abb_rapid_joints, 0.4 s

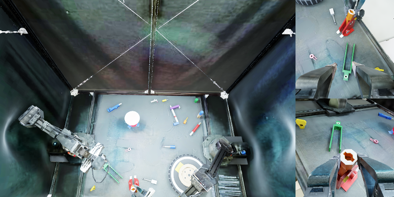R joints 43 51 -29 -77 78 98, -239 89 104, 62 73 -29, 78 -58 22, 27. L joints -31 -43 43 1 57 -2, -120 251 222, -27 -47 -84, -87 50 0, 27. Camera -213 27 1238, 44 -1 -90, 1 -100 2
T_ROB_R: MoveAbsJ [42.6,51.0,-28.6,-77.2,78.4,97.8], vmax, fine, tool0;
T_ROB_R: g_MoveTo 26.9;
T_ROB_L: MoveAbsJ [-30.5,-42.7,42.8,1.4,57.0,-1.6], vmax, fine, tool0;
T_ROB_L: g_MoveTo 27.1;

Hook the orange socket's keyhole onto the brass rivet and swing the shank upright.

T_ROB_R: MoveAbsJ [43.5,53.1,-30.6,-79.3,80.6,96.6], vmax, fine, tool0;
T_ROB_R: g_MoveTo 0.0;
T_ROB_L: MoveAbsJ [-29.1,-42.7,42.9,0.7,57.3,-0.7], vmax, fine, tool0;
